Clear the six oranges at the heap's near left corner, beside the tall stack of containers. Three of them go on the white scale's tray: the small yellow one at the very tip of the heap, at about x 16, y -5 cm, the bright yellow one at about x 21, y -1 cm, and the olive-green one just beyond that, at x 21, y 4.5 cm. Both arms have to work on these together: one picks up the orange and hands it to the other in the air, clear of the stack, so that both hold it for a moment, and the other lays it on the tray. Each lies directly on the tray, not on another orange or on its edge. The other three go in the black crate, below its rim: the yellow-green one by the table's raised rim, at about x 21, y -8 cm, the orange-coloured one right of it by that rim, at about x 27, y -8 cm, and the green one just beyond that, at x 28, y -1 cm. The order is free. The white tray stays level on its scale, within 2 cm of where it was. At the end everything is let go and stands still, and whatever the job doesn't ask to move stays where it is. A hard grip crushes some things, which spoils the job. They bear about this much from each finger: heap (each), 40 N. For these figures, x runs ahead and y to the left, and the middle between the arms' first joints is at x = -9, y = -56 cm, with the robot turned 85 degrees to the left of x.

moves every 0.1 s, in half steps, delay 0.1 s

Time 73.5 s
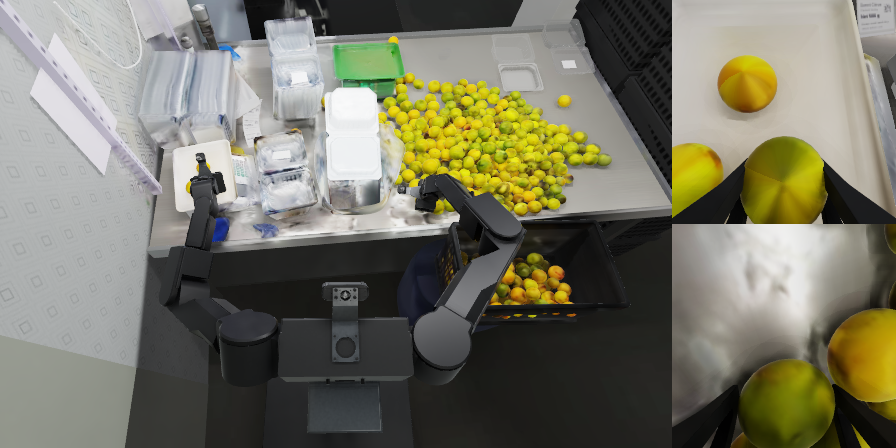C563 R585795423503596527517472595063e612710351 L397771430485571569597499523043e391749322

L520514500
L510508499
hold
hold
hold
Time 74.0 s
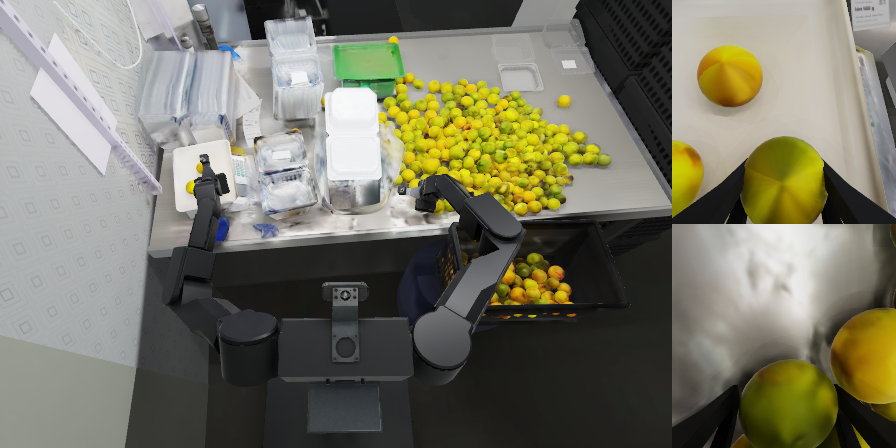C563 R586795423504596527517472595063e612711351 L399773430486572568598499522043e392750322

R500500500500500500495 L501498501500500500530
R500500500500500500495 L501498501500500500530
R500500500500500500492 L501498501500502500519
R500500500500500500492
R500500500500500500492
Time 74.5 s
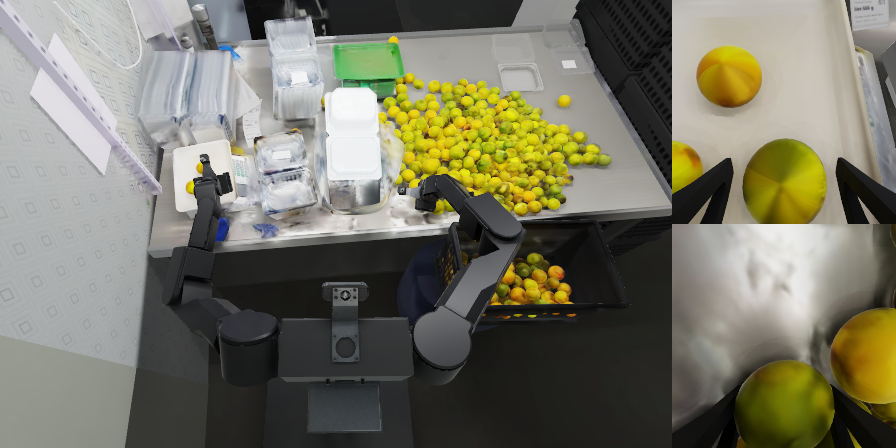C563 R586795423504596527517472595054e612711351 L399773430486572568598499521071e392750322

R500500500500500500492
R500500500500500500492
R500500500500500500495
R500500500500500500495
R500480500500500500506 L501478487
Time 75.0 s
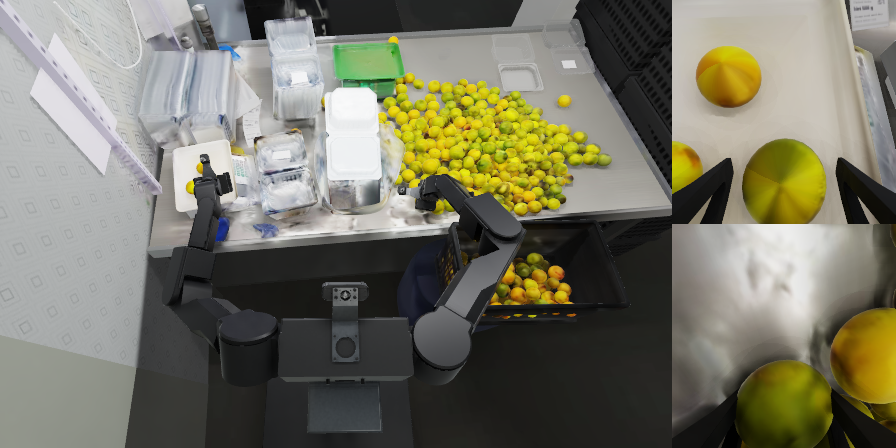C563 R586795423504596527517472595051e612710351 L399773430486572568598499521071e392750321

R500460500 L504456476
R499420501500502503500 L509414458
R497382506503502509500 L499390439506498503500
R517358494506504511500 L502396417507498504500
R530358473503506514500 L519420400506502506500
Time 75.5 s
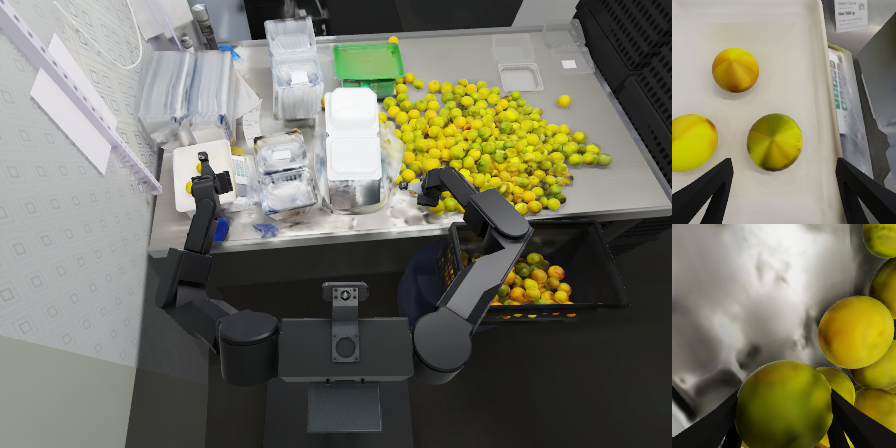C563 R586783421503597524517476596051e615705348 L403760421487573567598497522071e389748318

R553396437500506517500 L526454410504504504500
R567428417501508518500 L519462428506504506500
R577462396497508520500 L504472462504502504500e473472473
R574474393498508521500 L493482482e476466484
R569476396498508521500 L487492493
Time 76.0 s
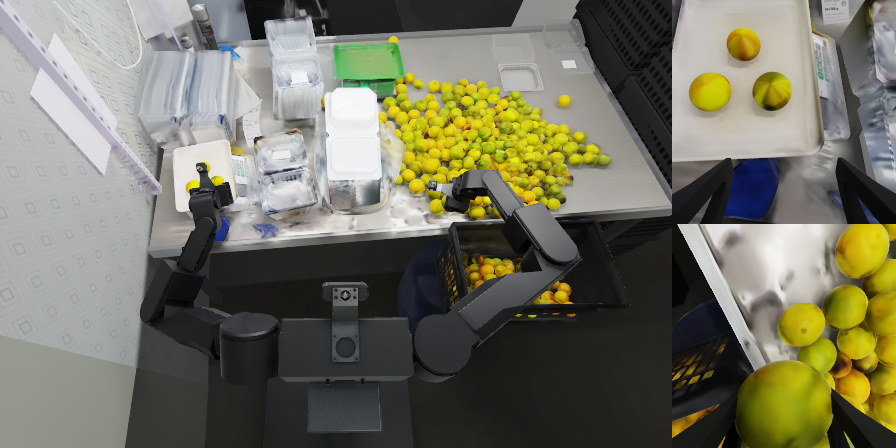C563 R604767400491598520528483594051e634696325 L407753405487573567598498521071e382745309

R569478393498506521500 L492486497
R573490397498508518500 L493486499
R576498397498510518500 L493486499e486470497
R570532403496510518500 L493488499e483468497
R570556409496510516500 L492490497
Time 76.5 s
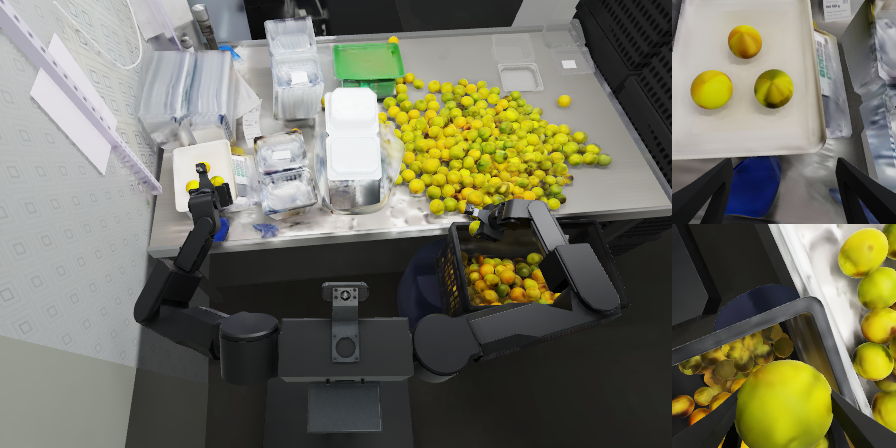C563 R622768374475595518536492593051e645696302 L407751405486572568598499520071e380742309

R553588431494508514500
R544606454496508510500 L503504500
R534622472494508506500 L503504500
R521630482494506506500 L503504500e492478500
R509634494496502504500 L501504499e490476501
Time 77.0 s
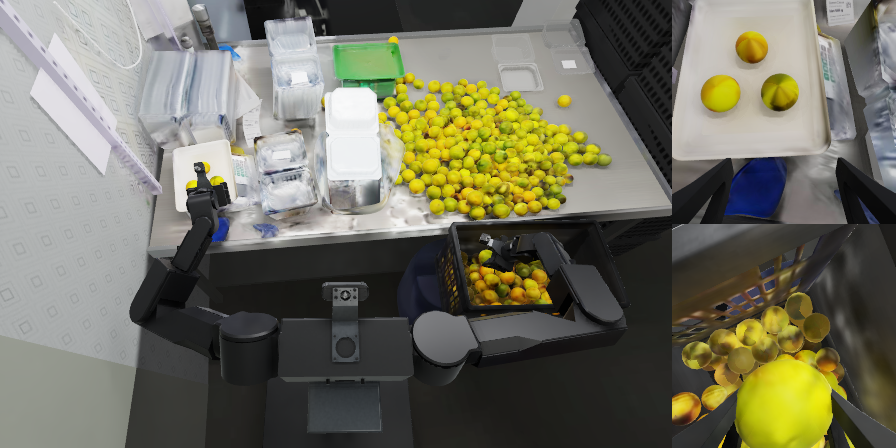C563 R631795363466592518541497591051e646702299 L407751405487572568598498521071e379739308

R507634496494502503500 L494494497
R509620494 L494492500
R511606497 L499494501
R508576500 L499496501
R508556503
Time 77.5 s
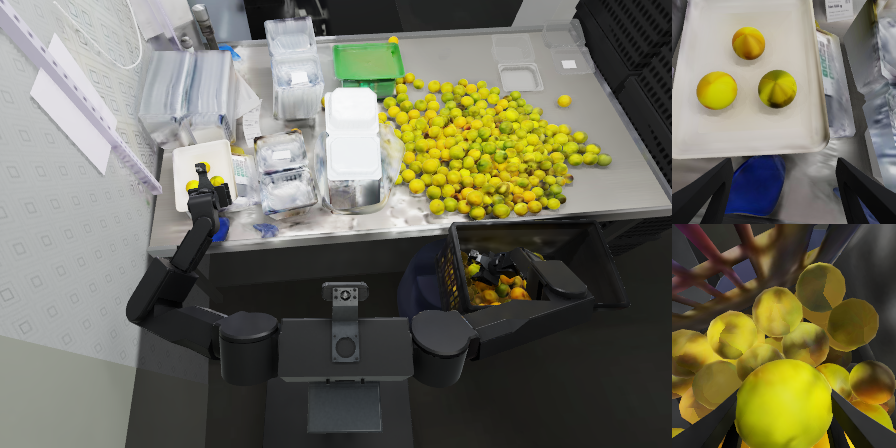C563 R631823362464592516541501591051e641714313 L407751405486572568598499521071e378737308

R508526506 Le494482500
R506510506 Le494484500
R501502501501500499514
R500502503500500500514 L503504500
R497500500500500500509 L503504500
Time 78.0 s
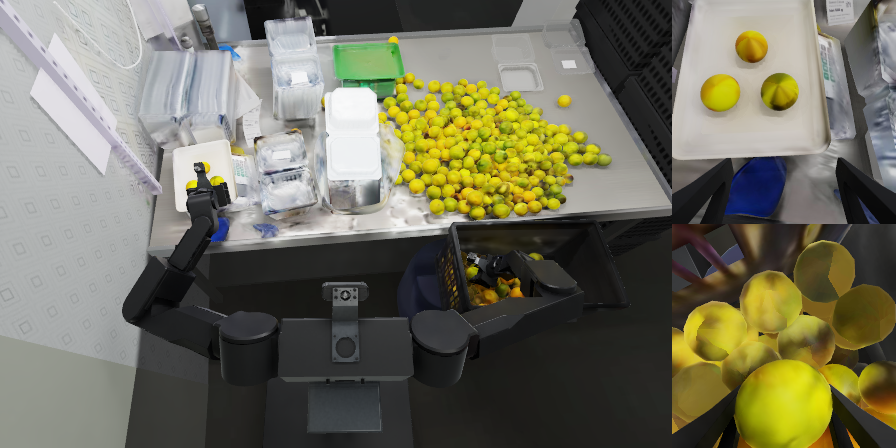C563 R632826362465592516542500591063e640717316 L406750405486572568598499521071e377735308

R499502501 L503504500
L503504500
L503504500
hold
hold
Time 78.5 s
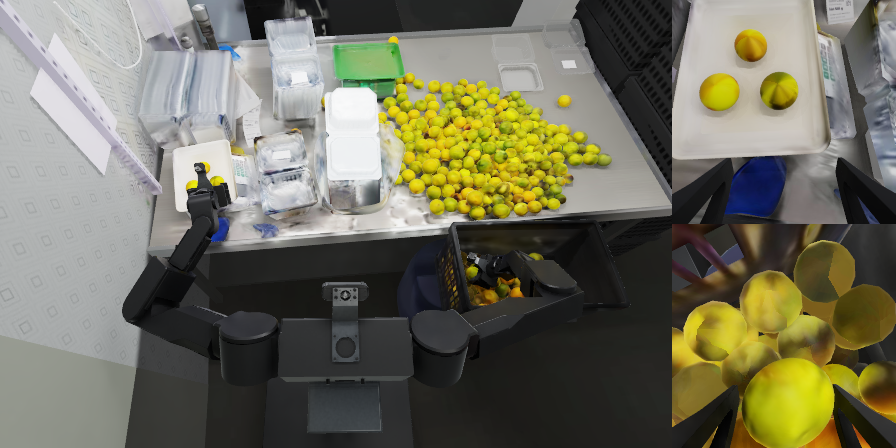C563 R632826362465592517542500591063e640717315 L406751405486572568598500521071e377735308

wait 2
R500478500
R500454500
R499412504
R500378508504502504500
R491362520508502506500
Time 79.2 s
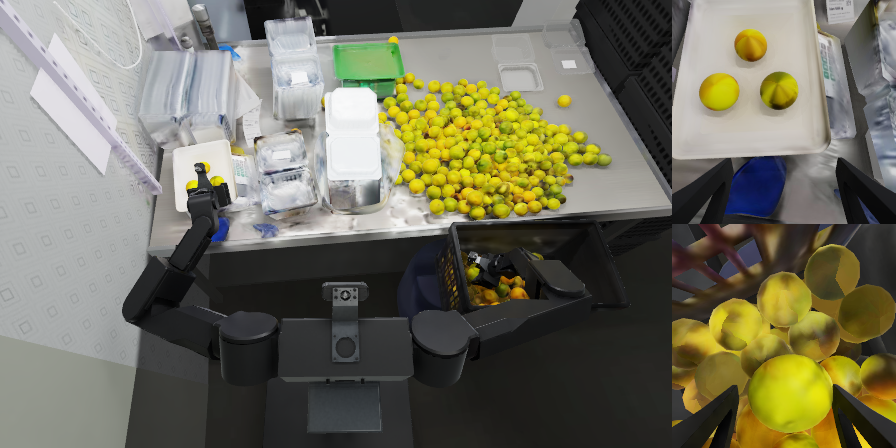C563 R633815360467594512541503591064e642711310 L406751405486572568598500521071e377735308

R483364523508502503500
R476364521508500503500
R474364520510498504500
R479366518510500504500
R482370515508500503500
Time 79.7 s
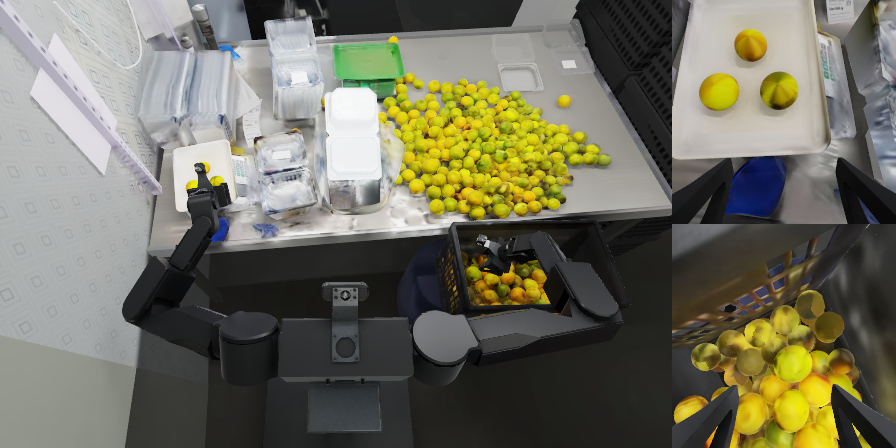C563 R628786362467593513542503591064e646699297 L406751405486572568598500521071e377735308

R489392514508500503500
R491414514508500503500
R497450506507500501500
R500472506507500501500
R503484500
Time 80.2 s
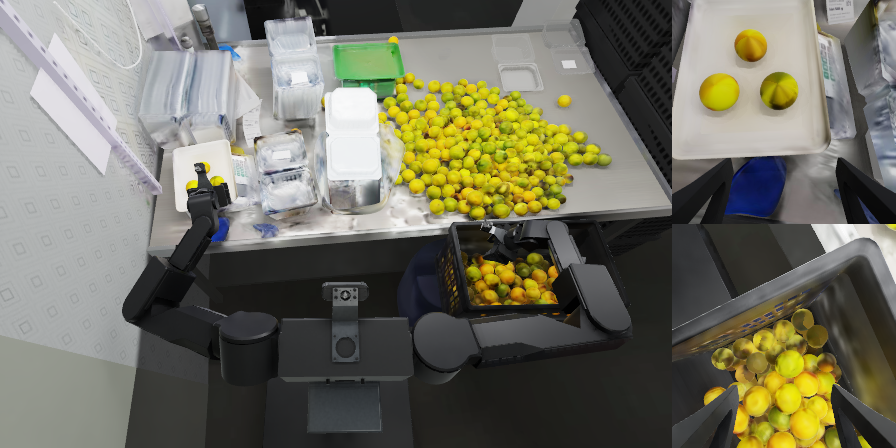C563 R625771364466593514541501591064e647696292 L406751405486572568598500521071e377735308

R504484501
R503484503
R503484503
R503488503
R501492501
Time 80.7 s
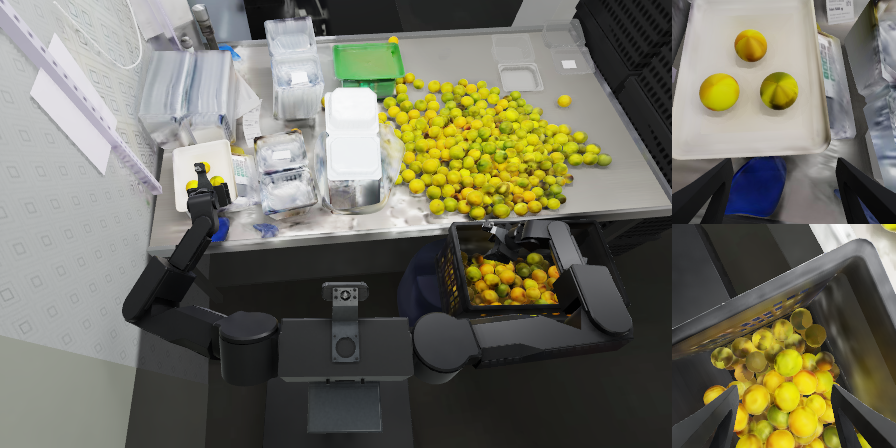C563 R626770364466593515541500591064e647696291 L406751405486572568598500521071e377735308

R500496500
hold
hold
hold
hold
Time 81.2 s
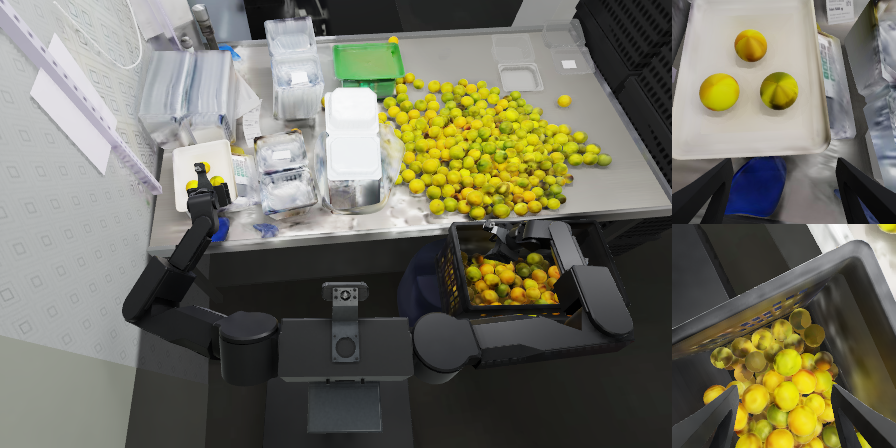C563 R626769364466593516541500591064e647696291 L406751405486572568598500521071e377735308

hold
hold
hold
hold
hold
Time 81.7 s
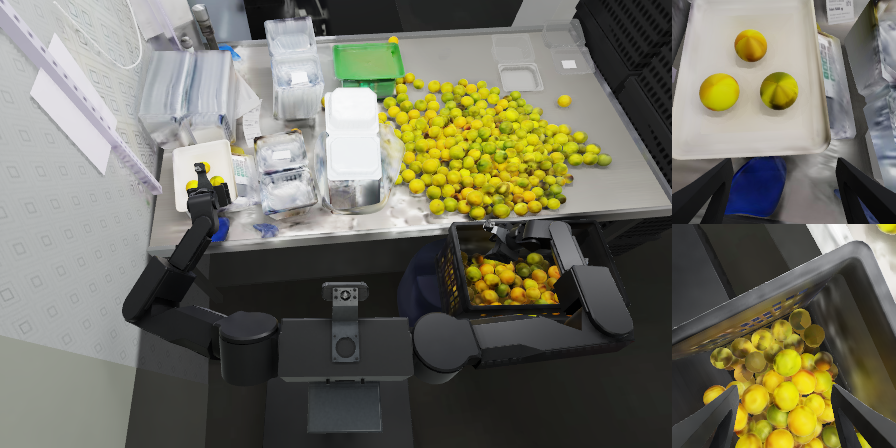C563 R626769364466593516541500591064e647696291 L406751405486572568598500521071e377735308

hold
hold
hold
hold
hold
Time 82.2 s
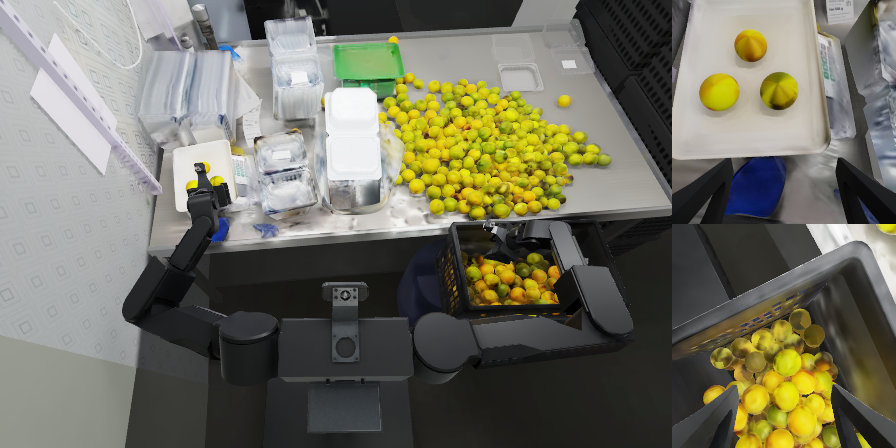C563 R626769364466593516541500591064e647696291 L406751405486572568598500521071e377735308

done
